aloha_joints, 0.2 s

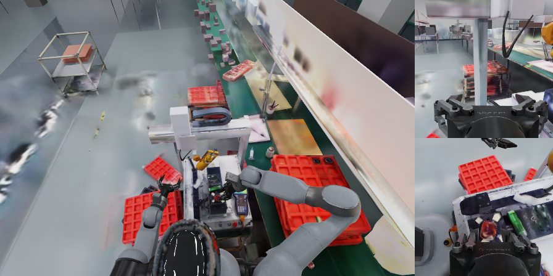R joints 44 40 -96 113 68 -33 -28, 406 -80 215, 7 47 -88, 99 -16 0, 43. L joints 85 -78 -34 -117 -11 26 6, 540 215 192, 95 -16 -26, -17 -99 0, 102. Camera -61 -50 1282, 64 4 -76, 3 -100 -2
[1.485, -1.358, -0.595, -2.045, -0.190, 0.456, 0.097, 1.00, 0.776, 0.706, -1.679, 1.966, 1.190, -0.583, -0.492, 0.42]

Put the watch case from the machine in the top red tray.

[1.485, -1.358, -0.595, -2.045, -0.190, 0.456, 0.097, 1.00, 0.805, 0.740, -1.728, 1.960, 1.216, -0.559, -0.468, 0.42]
